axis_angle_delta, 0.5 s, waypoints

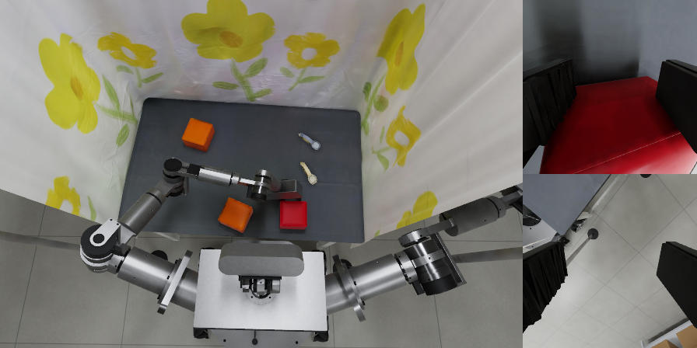R 287 -515 387, -1 1 -100, 67 -74 -1, 72. L 270 -106 43, -4 -37 -93, 0 -93 37, 60. Camera -27 -3 1301, 30 1 -95, 3 -100 0

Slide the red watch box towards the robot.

right rotation: 0.00 -1.00 -0.01 0.1
left position: -0.6 0.6 0.4; rotation: -0.16 -0.36 -0.92 4.0; gripper: 5.9
